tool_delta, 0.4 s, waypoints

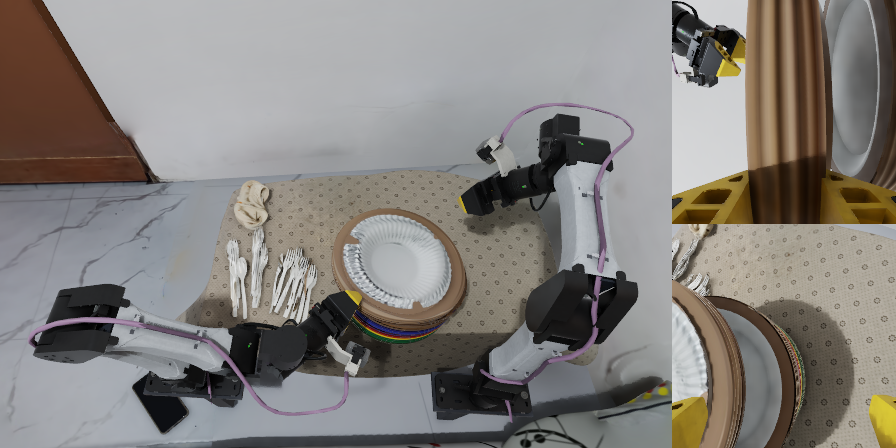R 302 693 488, -56 77 29, 72 30 62, 84. L 51 745 274, 75 12 65, -12 99 -4, 29. Camera 965, 2 86 51, 100 -2 0

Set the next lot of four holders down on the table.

R501500500499500500500 L502491500501500496471
